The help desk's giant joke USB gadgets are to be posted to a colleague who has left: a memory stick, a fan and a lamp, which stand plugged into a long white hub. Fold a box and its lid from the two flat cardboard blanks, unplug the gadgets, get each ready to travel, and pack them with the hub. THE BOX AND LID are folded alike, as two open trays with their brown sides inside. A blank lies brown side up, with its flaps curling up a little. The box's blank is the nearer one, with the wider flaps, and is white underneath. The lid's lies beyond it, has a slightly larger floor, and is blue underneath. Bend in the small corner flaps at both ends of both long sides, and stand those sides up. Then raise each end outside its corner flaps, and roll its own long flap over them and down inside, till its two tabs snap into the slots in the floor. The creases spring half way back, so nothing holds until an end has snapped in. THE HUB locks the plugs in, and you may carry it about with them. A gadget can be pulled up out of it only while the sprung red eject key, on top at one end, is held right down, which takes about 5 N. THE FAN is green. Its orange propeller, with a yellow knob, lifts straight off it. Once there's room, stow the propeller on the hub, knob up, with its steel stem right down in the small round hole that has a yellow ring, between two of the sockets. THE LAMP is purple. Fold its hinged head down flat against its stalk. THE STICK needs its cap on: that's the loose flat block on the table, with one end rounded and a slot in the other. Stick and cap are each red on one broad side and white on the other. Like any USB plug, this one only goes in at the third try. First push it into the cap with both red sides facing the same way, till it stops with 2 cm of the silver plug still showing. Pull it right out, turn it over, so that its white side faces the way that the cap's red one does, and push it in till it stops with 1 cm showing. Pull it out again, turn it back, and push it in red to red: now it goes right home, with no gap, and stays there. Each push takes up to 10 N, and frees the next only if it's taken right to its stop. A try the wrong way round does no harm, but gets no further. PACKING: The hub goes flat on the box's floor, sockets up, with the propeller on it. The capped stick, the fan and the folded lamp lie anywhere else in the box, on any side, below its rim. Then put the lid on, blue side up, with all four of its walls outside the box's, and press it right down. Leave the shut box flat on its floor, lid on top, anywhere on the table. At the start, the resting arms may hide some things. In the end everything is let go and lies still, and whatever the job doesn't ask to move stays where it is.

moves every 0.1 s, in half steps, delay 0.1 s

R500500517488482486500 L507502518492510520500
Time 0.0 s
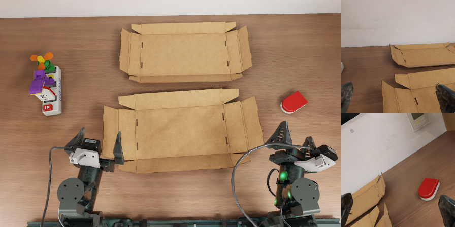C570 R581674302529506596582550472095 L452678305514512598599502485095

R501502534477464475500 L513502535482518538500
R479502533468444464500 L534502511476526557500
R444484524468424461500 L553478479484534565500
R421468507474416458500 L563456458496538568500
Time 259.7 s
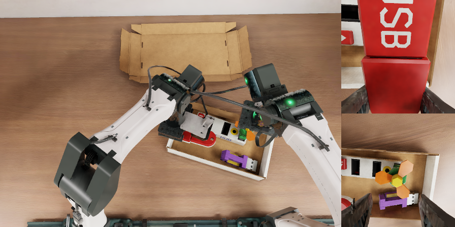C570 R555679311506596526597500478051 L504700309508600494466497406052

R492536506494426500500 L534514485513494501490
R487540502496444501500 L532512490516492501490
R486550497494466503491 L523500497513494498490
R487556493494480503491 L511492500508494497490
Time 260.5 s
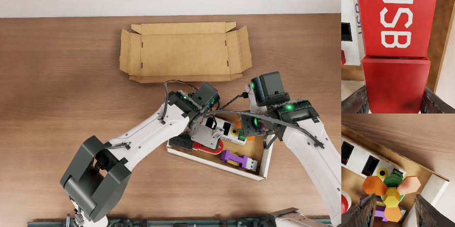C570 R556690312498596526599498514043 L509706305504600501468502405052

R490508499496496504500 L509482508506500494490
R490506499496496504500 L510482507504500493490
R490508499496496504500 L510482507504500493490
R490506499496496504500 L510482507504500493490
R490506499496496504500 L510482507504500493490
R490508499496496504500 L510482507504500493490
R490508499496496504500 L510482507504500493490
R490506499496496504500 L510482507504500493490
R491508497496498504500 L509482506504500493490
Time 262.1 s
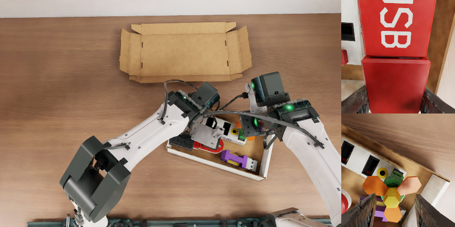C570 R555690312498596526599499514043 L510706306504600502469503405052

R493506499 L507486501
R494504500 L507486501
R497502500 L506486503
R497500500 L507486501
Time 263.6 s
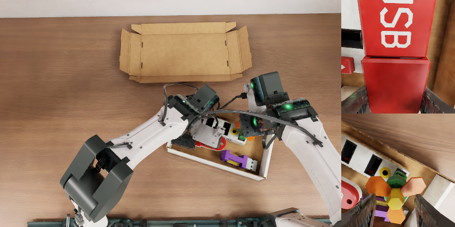C570 R555691312496597525599500515043 L512710309509599507469510405052

L491544486492500506490
L493542487492500506490
L493544487492500506490
L493546487492500506490
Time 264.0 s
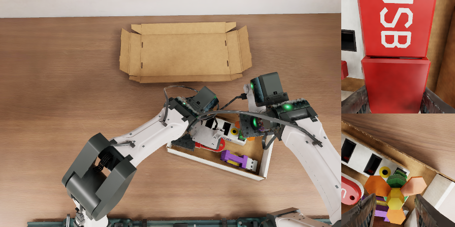C570 R555691312496597524599500515043 L512712308509599507469509405052

L493546485492500506490
L491540486492500506490
L491534486492500506490
L493530487492500506490
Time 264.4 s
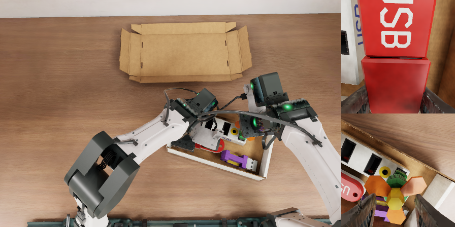C570 R555691312496597524599500515043 L512715308509599507469509405052

L493530487493500504490
L493530487493500504490
L493528487493500504490
L493526487492500506490
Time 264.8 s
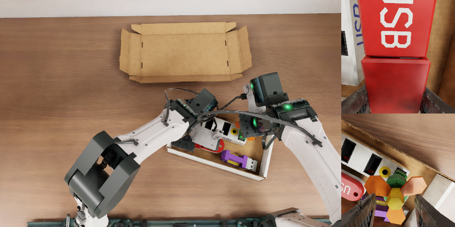C570 R555691312496597524599500515043 L512715308509599507469509405052

L493526487492500506490
L493526487493500504490
L493526487493500504490
L493526487493500504490
L493526487493500504490
L493526487493500504490
L493524487493500504490
L494524489493500504490
L494522489493500504490
L496520490493500504490
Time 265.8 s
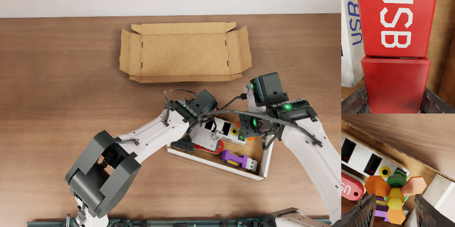C570 R555691312496597524599500515043 L512716308508599506469508405052

L496518490493500504490
L497518492494500503490
L497516492494500503490
L497516492494500503490
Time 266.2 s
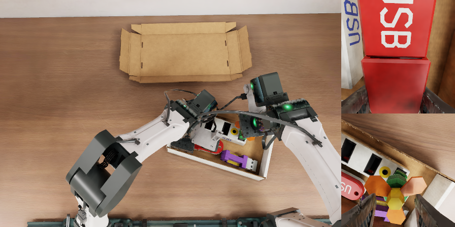C570 R555691312496597524599500515043 L511717308508600506469508405052

L497516492494500503490
L497516492494500503490
L497514492494500503490
L497512492
L498508493
L498508493
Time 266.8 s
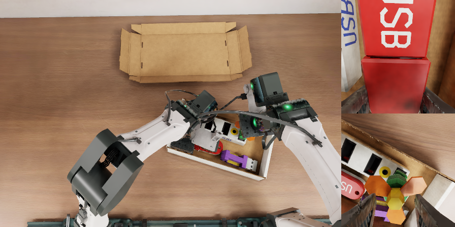C570 R555691312496597524599500515043 L511718308507600505469507405052

R500500500500500500495 L498506493496500501514
R500500500500500500495 L498506493496500501513
R500500500500500500494 L498508493496500501511
R500500500500500500494 L497508494
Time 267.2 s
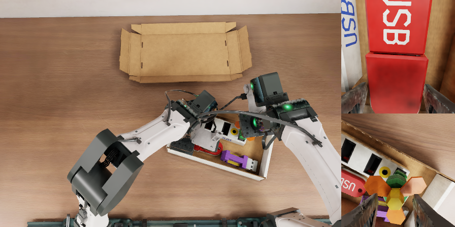C570 R555691312496597524599500515037 L511718307507600505469507405064

R500500500500500500494 L497506494
R500500500500500500494 L497506494
R500500500500500500494 L497508494
R500500500500500500494 L497508494
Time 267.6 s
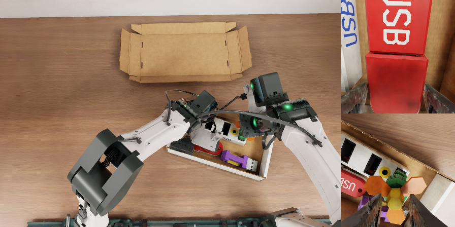C570 R555691312496597524599500515029 L511718307507600505469507405064

R500500500500500500494 L498506493
R500500500500500500494 L498508493
R500500500500500500494 L497508494
R500500500500500500494 L497508494
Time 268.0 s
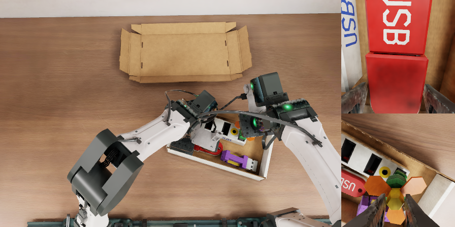C570 R555691312496597524599500515021 L511718307507600505469507405064

R500500500500500500494 L497506494
R500500500500500500495 L498506493
R500500500500500500495 L498508493
R500500500500500500507 L497506494
L497508494
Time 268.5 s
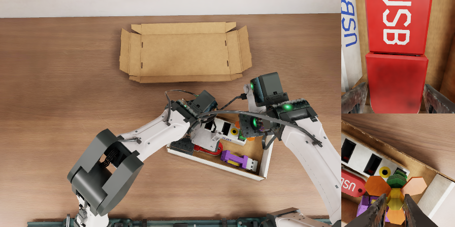C570 R555691312496597524599500515020 L511718307507600505469507405064

L498508493
L497508494
L497508494
L497506494
L497508494
L498508493
L497506494
L497508494
L497508494
L497506494
L497508494
L497508494
L497506494
L497506494
L497508494
L497508494
L497506494
L498506493
L498508493
L497508494
L497508494
L497508494
L497506494
R500498503 L498472493
R500496503503500500500 L498436493
R500486503 L503408497
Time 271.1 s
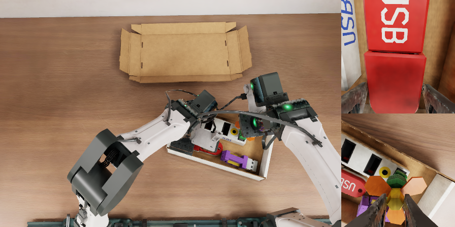C570 R554691312496597524599501515020 L510717306505600502469504405064

R500476503 L509390506507500493500
R500464503 L515392522503484486495
R500454506 L513406532493468482495
R499446513506500500500 L509430542481450479494
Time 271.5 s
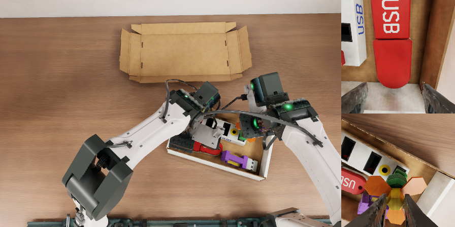C570 R555690310496597522599501515020 L510704305504600498472500404061

R499440518510500501500 L501452551473438476494
R499454516508500500500 L499474552466432478494
R500468511506500500500 L501480548461430479494
R502474510 L505480547461430477494
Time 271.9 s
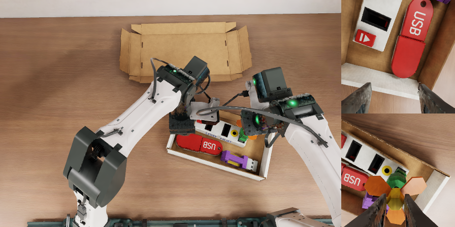C570 R554686311496597523599501515020 L509697313515598487502487401053

R502476510 L508478547463430475494
R500478511506500500500 L509480539461428477494
R500478511506500500500 L512484537459428477494
R500478511506500500500 L515488531459428477494
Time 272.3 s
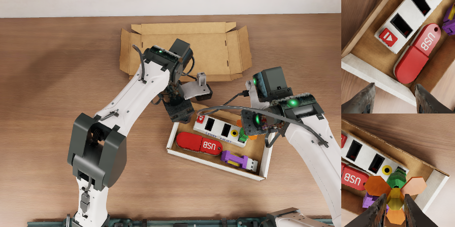C570 R554685311496597523599501515020 L509695320532592478535467412044

R499478510506500500500 L516492527457428478494
R500478511506500500500 L519496524457428478494
R500478511506500500500 L520504519454428478494
R500478511506500500500 L517516511450428480494
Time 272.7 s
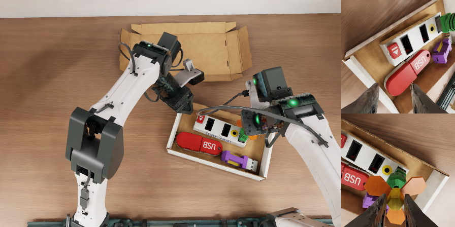C570 R554685311496597523599501515020 L511694325550583477557448437036

R500478511506500500500 L516518507447426480494
R499478510506500500500 L508506500460448487494
R500484508 L501490493472468492494
R500492503 L501478499489484495494
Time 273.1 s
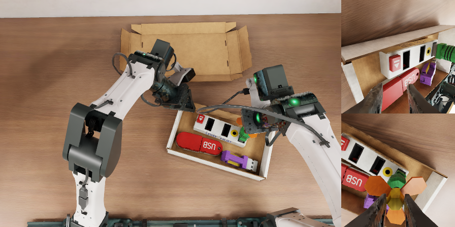C570 R554684312495597524599501515020 L514699326563574478569433472026

R501494501 L499480501497492494494
R501492501 L496482501501496496494
R501492501 L494484503503496497494
R501492501 L494484503503498497494
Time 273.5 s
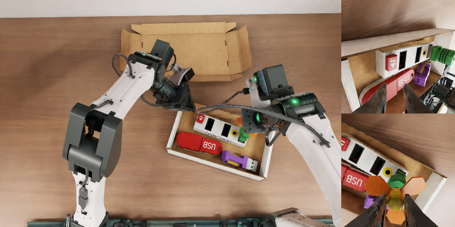C570 R554684312495597524599501515020 L515699326565573477569432476019

R500492503 L494482503503498497494
R500492503 L494482503504498496494
R500494503 L494482503504498496495
R501496501 L493484504503498497495
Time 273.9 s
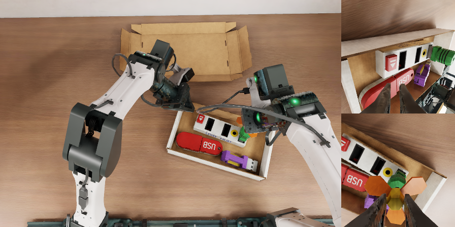C570 R554683312495597525599501515020 L515699326565573477569431477010

R501496501 L493482504506498497495
R500496500 L493482504506498497500
R500496500 L493482504
R501496501 L493482504
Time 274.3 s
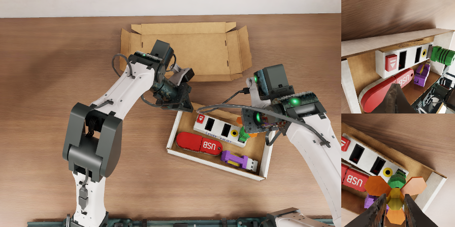C570 R554683312495597525599501515020 L515699326565573477569431477000

R501496501 L493482504
R500496500 L493482504
R500496500 L493482504
R500496500 L493482504
R500496500 L493482504
R500496500 L494482503
R501496501 L497484503
L499492501
hold
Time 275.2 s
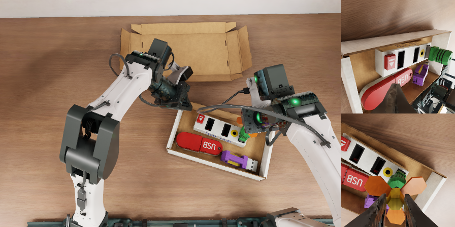C570 R554683312495597525599501515020 L514697326566572479568431476000

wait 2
R483500506500516500500
R469502512500532500500
R459506516499548499500
R459514516496558499500
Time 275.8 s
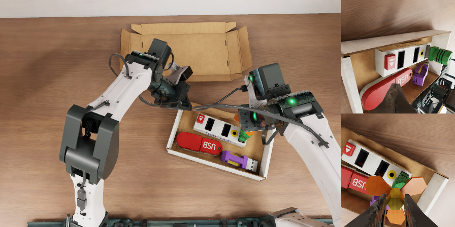C570 R551681313496596527600502509020 L514697326566572479568431477000

R461520515496564499500
R462522516497568497500
R472532515499562496500
R479540513500556497500
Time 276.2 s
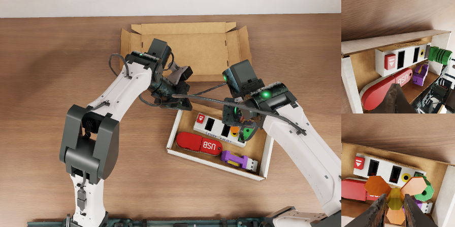C570 R542683316504597524598501481020 L514697326566572479568431477000

R493556510500540497500
R497568509503526497500
R507586496497516494500
R512596484491510492500
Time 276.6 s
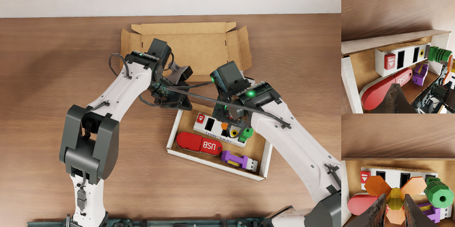C570 R540688319505596528594504467020 L514697326566572479568431476000

R512576484491506492500
R514566483491504492500
R514562486493504493500
R515560484493504493500
